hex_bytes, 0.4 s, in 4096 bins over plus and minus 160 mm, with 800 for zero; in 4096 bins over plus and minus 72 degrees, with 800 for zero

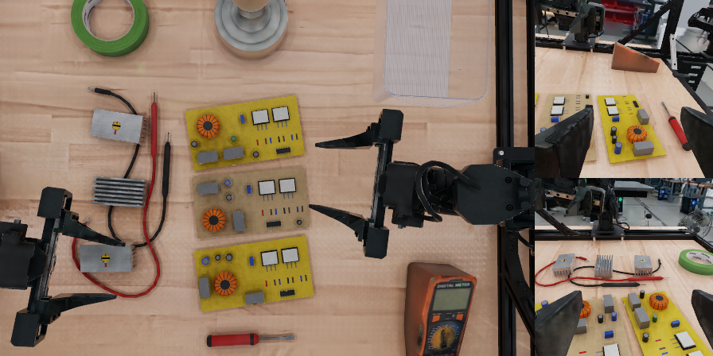R 89 540 17, -97 20 12, 12 -3 99, 75. L -176 536 -98, 97 20 -14, -12 -13 -98, 59. Camera 704, 4 100 3, 100 -4 0

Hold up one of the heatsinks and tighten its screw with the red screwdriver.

7D8774ABA8177847FE1FA70493B9BA84973F817648
